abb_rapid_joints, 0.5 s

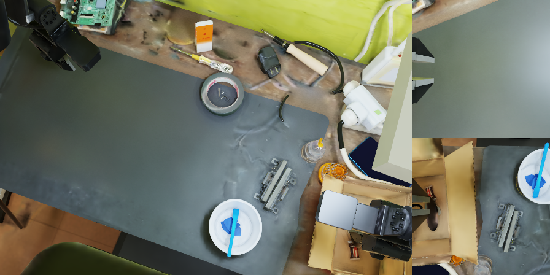R joints -96 -82 114 -151 -10 63 55, 276 -270 193, 5 5 -100, 100 7 5, 9. L joints -73 71 -95 -93 -6 6 -65, 419 402 105, -1 -1 -100, -95 31 0, 20. Camera 157 -23 873, 25 10 -96, 36 -93 0
T_ROB_R: MoveAbsJ [-96.1,-82.1,114.1,-151.5,-10.4,63.1,55.0], vmax, fine, tool0;
T_ROB_R: g_MoveTo 9.1;
T_ROB_L: MoveAbsJ [-72.8,70.9,-95.4,-93.0,-6.5,5.8,-65.1], vmax, fine, tool0;
T_ROB_L: g_MoveTo 19.7;

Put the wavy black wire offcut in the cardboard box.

T_ROB_R: MoveAbsJ [-91.7,-84.1,122.4,-142.1,1.0,50.5,55.6], vmax, fine, tool0;
T_ROB_R: g_MoveTo 0.0;
T_ROB_L: g_MoveTo 21.2;
